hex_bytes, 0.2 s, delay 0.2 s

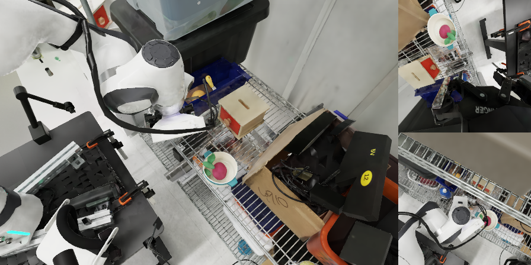R -89 642 400, -5 99 13, -96 -1 -29, 88. Camera 855, 0 86 51, 100 0 0

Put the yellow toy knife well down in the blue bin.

802803804800800800000
